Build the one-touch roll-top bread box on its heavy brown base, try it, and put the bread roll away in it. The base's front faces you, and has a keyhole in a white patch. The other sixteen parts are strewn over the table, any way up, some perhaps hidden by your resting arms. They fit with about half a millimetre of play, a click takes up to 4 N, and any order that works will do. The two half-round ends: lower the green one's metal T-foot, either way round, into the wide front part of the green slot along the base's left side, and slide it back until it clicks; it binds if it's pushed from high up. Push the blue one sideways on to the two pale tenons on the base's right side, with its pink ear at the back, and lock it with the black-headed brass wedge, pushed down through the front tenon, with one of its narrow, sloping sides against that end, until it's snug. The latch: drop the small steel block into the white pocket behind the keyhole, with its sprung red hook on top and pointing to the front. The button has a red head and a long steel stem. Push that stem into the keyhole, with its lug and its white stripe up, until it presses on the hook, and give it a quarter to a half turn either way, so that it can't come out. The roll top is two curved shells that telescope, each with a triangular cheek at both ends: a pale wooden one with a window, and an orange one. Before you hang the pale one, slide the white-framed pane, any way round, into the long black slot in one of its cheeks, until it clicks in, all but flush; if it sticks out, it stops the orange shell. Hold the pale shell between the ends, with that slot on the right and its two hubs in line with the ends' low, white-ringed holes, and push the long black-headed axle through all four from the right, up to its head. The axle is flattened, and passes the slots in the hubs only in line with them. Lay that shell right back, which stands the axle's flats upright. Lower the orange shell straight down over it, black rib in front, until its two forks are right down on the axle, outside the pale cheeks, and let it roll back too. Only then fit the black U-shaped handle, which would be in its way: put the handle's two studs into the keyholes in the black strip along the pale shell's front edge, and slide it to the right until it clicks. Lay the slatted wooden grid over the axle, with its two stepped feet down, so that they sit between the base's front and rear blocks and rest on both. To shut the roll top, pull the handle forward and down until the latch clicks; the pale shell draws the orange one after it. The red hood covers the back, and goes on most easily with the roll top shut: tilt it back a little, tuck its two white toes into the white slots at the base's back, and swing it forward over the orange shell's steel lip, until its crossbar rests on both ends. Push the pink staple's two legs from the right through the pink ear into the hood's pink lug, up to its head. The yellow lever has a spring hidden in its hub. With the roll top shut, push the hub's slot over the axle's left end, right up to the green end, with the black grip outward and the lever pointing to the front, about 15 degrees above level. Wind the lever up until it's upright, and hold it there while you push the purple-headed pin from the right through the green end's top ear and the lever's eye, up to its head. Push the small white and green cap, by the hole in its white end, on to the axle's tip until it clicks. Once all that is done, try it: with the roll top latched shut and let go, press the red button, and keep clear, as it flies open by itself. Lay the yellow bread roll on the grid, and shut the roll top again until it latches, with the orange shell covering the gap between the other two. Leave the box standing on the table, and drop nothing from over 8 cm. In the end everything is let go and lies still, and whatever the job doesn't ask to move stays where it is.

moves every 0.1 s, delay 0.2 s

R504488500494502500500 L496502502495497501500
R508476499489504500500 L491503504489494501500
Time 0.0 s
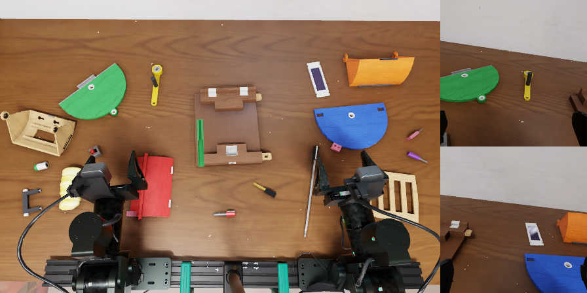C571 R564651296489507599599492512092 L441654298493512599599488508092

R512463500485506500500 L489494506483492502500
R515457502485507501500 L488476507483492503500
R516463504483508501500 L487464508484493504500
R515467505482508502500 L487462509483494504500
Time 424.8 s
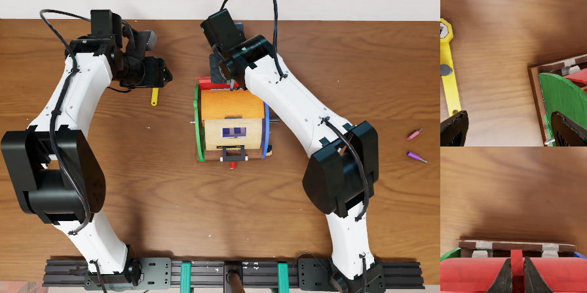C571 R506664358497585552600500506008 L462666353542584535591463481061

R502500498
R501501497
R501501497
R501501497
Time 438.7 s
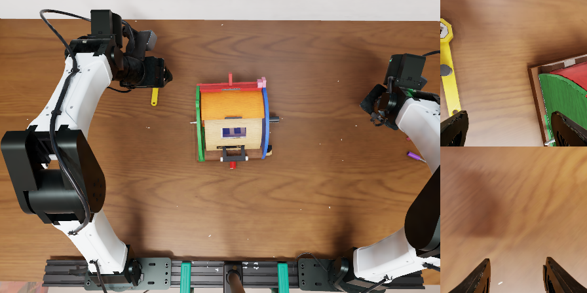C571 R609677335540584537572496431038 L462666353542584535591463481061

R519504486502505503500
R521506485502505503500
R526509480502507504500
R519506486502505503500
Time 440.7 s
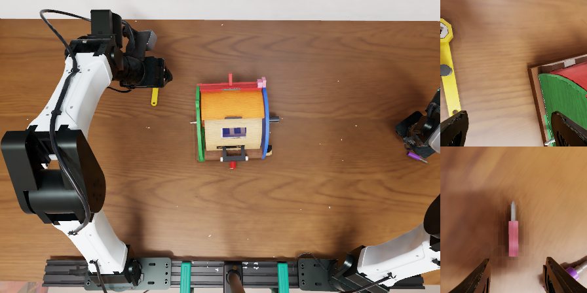C571 R632687320544586527555498417038 L462666353542584535591463481061

R498505501
R498504501
R499502500
hold
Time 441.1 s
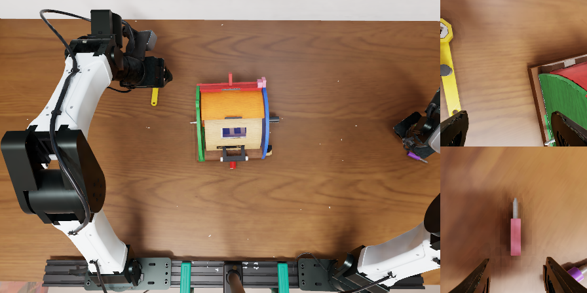C571 R632689320542587527556499417038 L462666353542584535591463481061

hold
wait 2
R502502501
R503505502
R503505502
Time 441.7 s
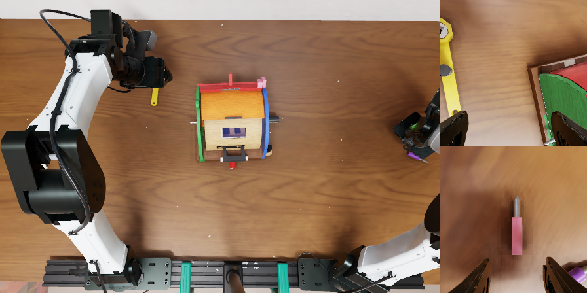C571 R632689320541587528556500417038 L462666353542584535591463481061

R502503501
R501499502
R501498502
R501498502
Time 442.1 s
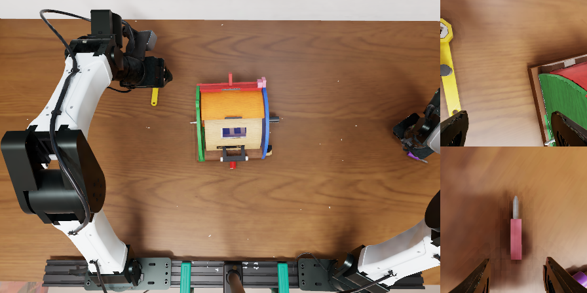C571 R632691320541587527556500417038 L462666353542584535591463481061

R501498502
R501498502
R501498502
R501498502
R501498502
R501498502
R501498502
R501498502
R501498502
R502501502
R503503503
R504506503
R505506504
R505505504
R505505504
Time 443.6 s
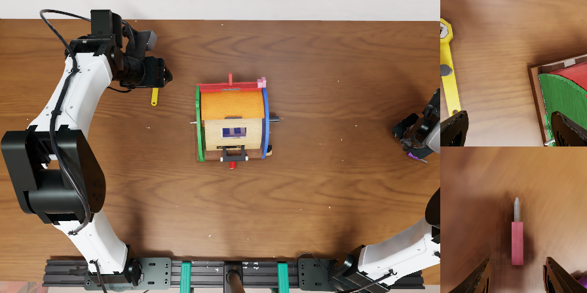C571 R633693320541587527556499417038 L462666353542584535591463481061

R503502503
R502501502
R502499502
R502498502
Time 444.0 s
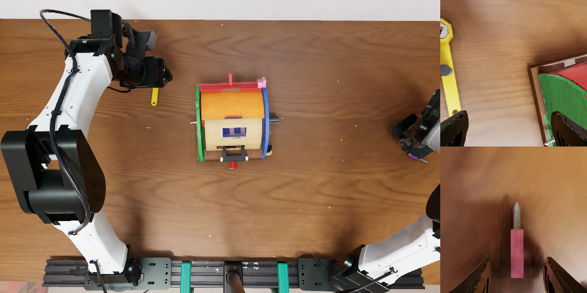C571 R634695321541587527556499417038 L462666353542584535591463481061

R502498502
R501499502
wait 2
R500500500500500500462
R500500500500500500462
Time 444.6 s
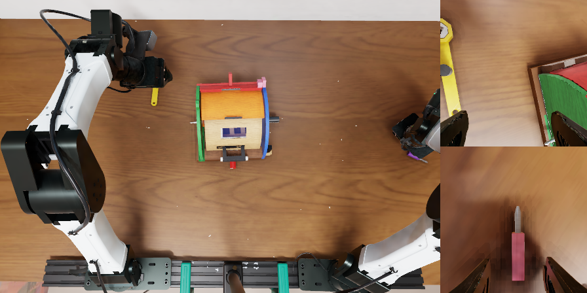C571 R634694321541587527556500417038 L462666353542584535591463481061

R500500500500500500486
R500501498500500500494
R500501499500500500494
R500501498500500500494
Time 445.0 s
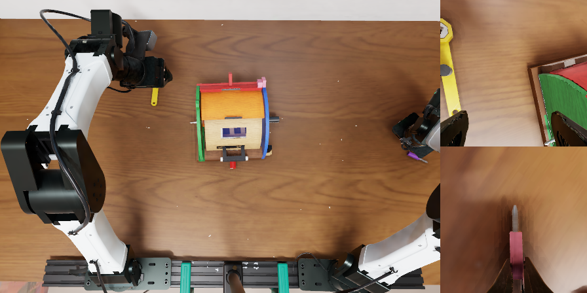C571 R634694322541587528556500417007 L462666353542584535591463481061

R499495498
R499490498
R499476498
R500460500
R502461504503500498494
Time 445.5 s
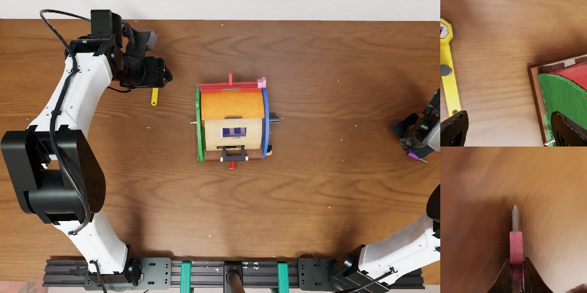C571 R634694321540588526556499417007 L462666353542584535591463481061

R505466509506500496494
R503478506504500497494
R501486502
R501486502503500498494
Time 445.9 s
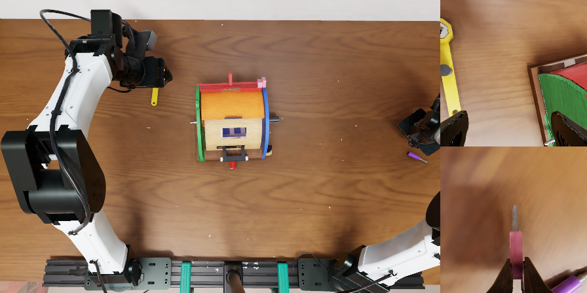C571 R634688321540588526556499417007 L462666353542584535591463481061

R502486503503500498494
R501486503503500498494
R501490502
R501495501
